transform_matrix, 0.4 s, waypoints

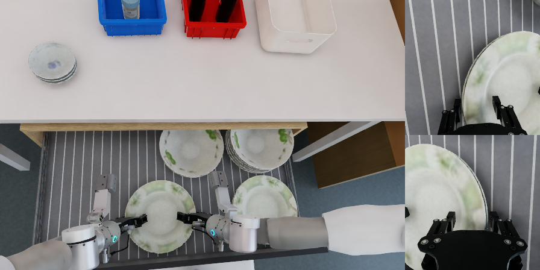R 205 78 -165, 23 36 -90, 2 -93 -37, 50. L 201 235 -170, 25 -36 -90, 2 -93 38, 50. Camera 150 195 728, 32 -18 -93, -5 -98 17
right matrix: 0.973 0.018 0.232 0.205 -0.070 -0.929 0.363 0.078 0.222 -0.369 -0.902 -0.165; gripper: 0.050
left matrix: 0.967 0.023 0.252 0.201 0.115 -0.926 -0.359 0.235 0.225 0.376 -0.899 -0.170; gripper: 0.050

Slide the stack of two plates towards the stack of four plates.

right matrix: 0.973 0.017 0.228 0.198 -0.068 -0.930 0.361 0.068 0.218 -0.367 -0.904 -0.133; gripper: 0.051
left matrix: 0.970 -0.002 0.242 0.205 0.089 -0.927 -0.365 0.231 0.226 0.376 -0.899 -0.170; gripper: 0.051
